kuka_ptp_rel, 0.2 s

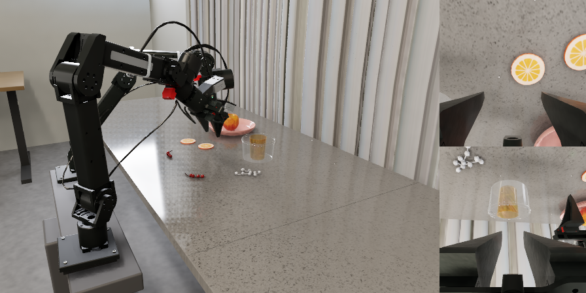R joints 32 86 69 -23 13 11, 389 -49 159, 74 20 -64, -26 97 1, 26. L joints -17 130 125 -80 0 -23, 444 132 63, 10 -1 -99, -14 99 -3, 75. Camera -31 -1004 457, 38 86 -34, 91 -41 0

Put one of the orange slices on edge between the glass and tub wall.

R: PTP_REL {A1 -0.02, A2 0.05, A3 0.01, A4 0.00, A5 0.01, A6 0.00}
R: GRIP(25.6)
L: PTP_REL {A1 0.56, A2 0.00, A3 -0.72, A4 -0.94, A5 0.10, A6 -1.02}
L: GRIP(76.1)
